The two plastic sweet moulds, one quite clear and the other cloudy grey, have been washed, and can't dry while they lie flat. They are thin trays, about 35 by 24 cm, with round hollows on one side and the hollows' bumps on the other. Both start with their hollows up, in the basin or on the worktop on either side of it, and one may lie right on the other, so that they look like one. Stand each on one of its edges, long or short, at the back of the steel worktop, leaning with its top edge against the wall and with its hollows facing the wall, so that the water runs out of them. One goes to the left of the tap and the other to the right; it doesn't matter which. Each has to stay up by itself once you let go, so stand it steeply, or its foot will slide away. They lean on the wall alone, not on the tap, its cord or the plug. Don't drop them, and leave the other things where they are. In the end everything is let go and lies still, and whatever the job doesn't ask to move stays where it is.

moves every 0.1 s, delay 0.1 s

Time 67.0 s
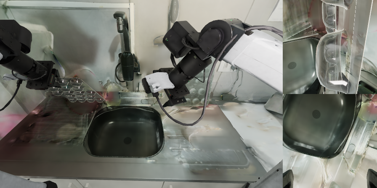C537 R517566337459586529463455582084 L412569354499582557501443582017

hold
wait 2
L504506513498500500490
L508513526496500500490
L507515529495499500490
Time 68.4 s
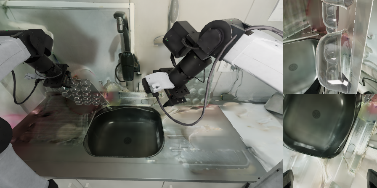C537 R517566337459586529463455582084 L414578366500587549504451587019

L499506500497497500509
L499506500497497500500
L500505500497497500500
L500505500498497499500
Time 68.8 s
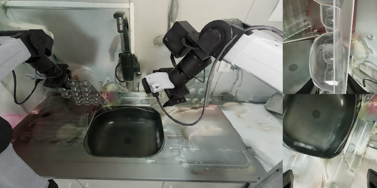C537 R517566337459586529463455582084 L414578366499587549504451587029

L496488513502498499516
L493470525507499499516
L493462532515500500527
L497464528520500499519
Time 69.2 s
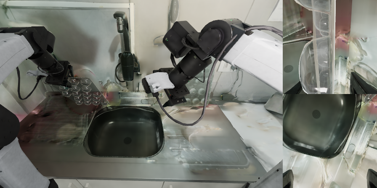C537 R517566337459586529463455582084 L413574372498586552502448586049

L501467525524501498525
L501461531529501498516
L502453535533501498521
L502446540536501499513
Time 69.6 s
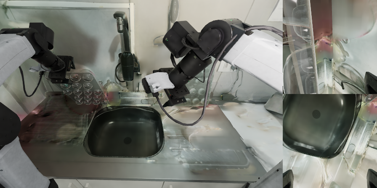C537 R517566337459586529463455582084 L413571380498577564501436577081

L502446543536502499513
L502448546535502499506
L503452547532502499500
L504458550528503500500
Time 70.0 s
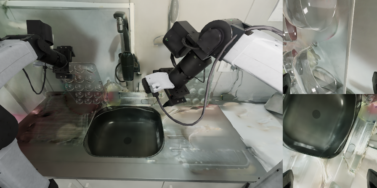C537 R517566337459586529463455582084 L412564391497560580500420560096

L505471549521503500500
L505478546515503500500
L504476539512503500500
L504471531511503500500
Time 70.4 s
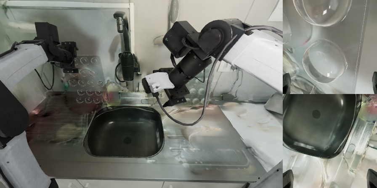C537 R517566337459586529463455582084 L412560405497547588499412547096

L504473525510503500500
L504479516508503500500
L505485513506503500500
L504487513505502500500
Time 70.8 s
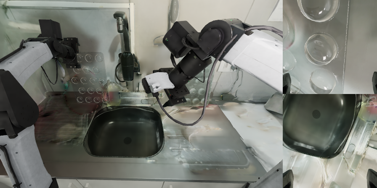C537 R517566337459586529463455582084 L412557414498542591500409542096

L504486514506502500500
L504488512505502500500
L503490511504502500500
L503488512504502501500
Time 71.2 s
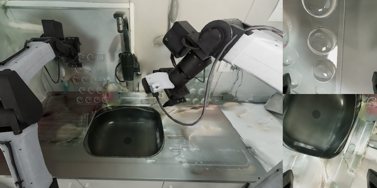C537 R517566337459586529463455582084 L413557417498541591499409541096

L503489510504502501500
L503491506503502500500
L502493503
L502493502
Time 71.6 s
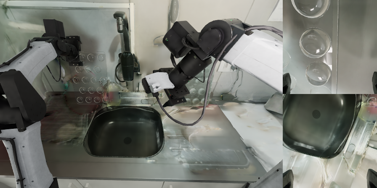C537 R517566337459586529463455582084 L413556420498539592500408539096

L502492502
L502493502
L502493502
L502494501
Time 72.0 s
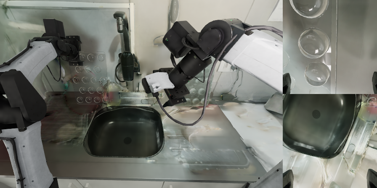C537 R517566337459586529463455582084 L413555420498539592499408539096

L502495501
L502497501
L501498501
hold
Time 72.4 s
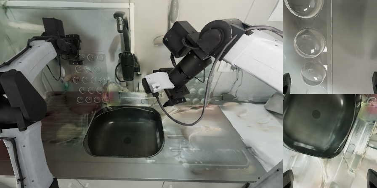C537 R517566337459586529463455582084 L413554420498538593500407538096

hold
hold
hold
hold
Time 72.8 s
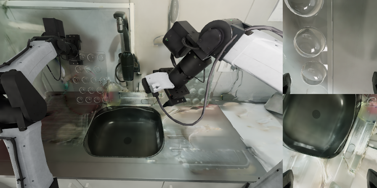C537 R517566337459586529463455582084 L413554420499538593500407538096

L500499488
L499500477
L499499465
L499485458503500501500
L499469452508500502500
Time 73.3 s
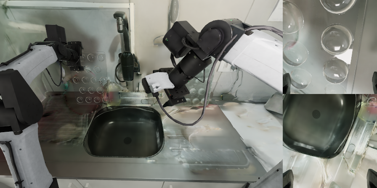C537 R517566337459586529463455582084 L414563415501545589499411545096

L497465449510500503500
L495472449508499503500
L495478462507499503500
L496484468505500503500
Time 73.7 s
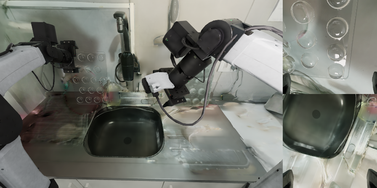C537 R517566337459586529463455582084 L414557401500542591499409542096

L497490472504500502500
L496493471503500502500
L496489473504500502500
L497486476505500503500
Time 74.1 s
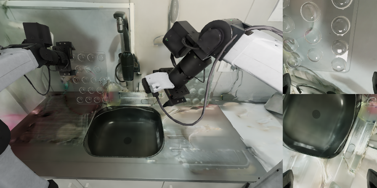C537 R517566337459586529463455582084 L414557394501542591498409542096

L498487479505500503500
L498490480504500503500
L497491482504500502500
L496490482504500502500
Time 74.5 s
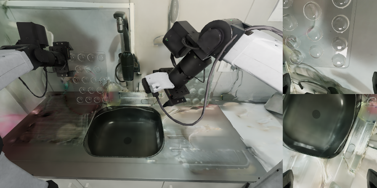C537 R517566337459586529463455582084 L414556390501541591499409541096

L496490482504500503500
L497490484504500503500
L498490486504500503500
L498491489503500503500
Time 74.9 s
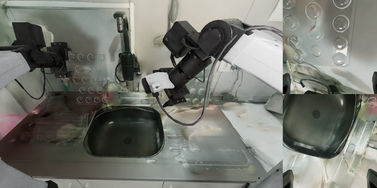C537 R517566337459586529463455582084 L414556388501540591499409540096

L497492490503499502500
L497492490503499502500
L497492490503499502500
L497492492503499502500
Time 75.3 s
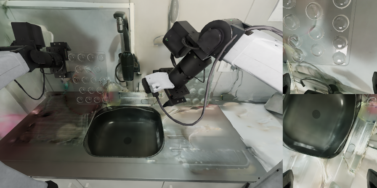C537 R517566337459586529463455582084 L414556387501540592499408540096

L498494495503500502500
L499498499
hold
hold
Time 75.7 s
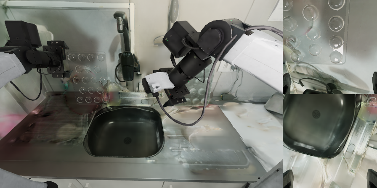C537 R517566337459586529463455582084 L413553385500537593500407537096

hold
L500502501
L500502501
L500502501
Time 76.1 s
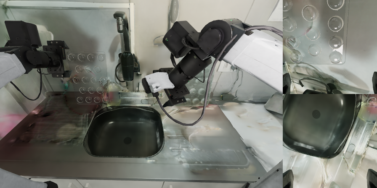C537 R517566337459586529463455582084 L413553385500537593501407537096

hold
hold
hold
hold
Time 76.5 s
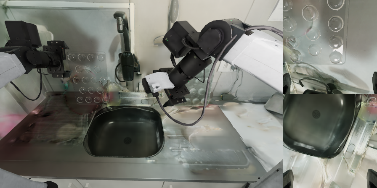C537 R517566337459586529463455582084 L413553385500537593501407537096

hold
hold
hold
hold
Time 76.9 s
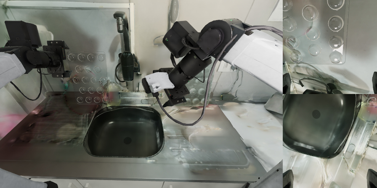C537 R517566337459586529463455582084 L413553385500537593501407537096

hold
hold
hold
hold
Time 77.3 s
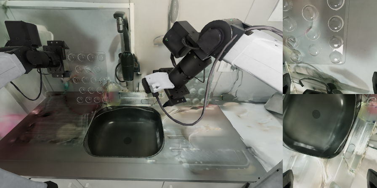C537 R517566337459586529463455582084 L413553385500537593501407537096

done
